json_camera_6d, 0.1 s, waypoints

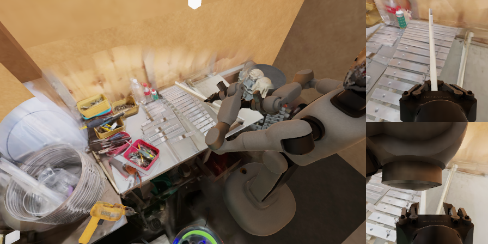R 312 -124 1163, -63 -10 77, 64 -63 45, 56. L 168 -163 1273, -50 8 86, 65 -62 43, 13. Camera 1079, -1 -58 -81
{"right": {"position": [0.312, -0.124, 1.163], "rotation": [-0.437, -0.774, -0.458, 0.639, -0.626, 0.447], "gripper": 0.056}, "left": {"position": [0.168, -0.163, 1.273], "rotation": [-0.571, -0.777, -0.265, 0.649, -0.625, 0.433], "gripper": 0.013}}

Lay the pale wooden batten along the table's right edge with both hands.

{"right": {"position": [0.303, -0.106, 1.185], "rotation": [-0.440, -0.774, -0.455, 0.644, -0.625, 0.441], "gripper": 0.056}, "left": {"position": [0.176, -0.169, 1.279], "rotation": [-0.567, -0.781, -0.263, 0.652, -0.621, 0.435], "gripper": 0.000}}
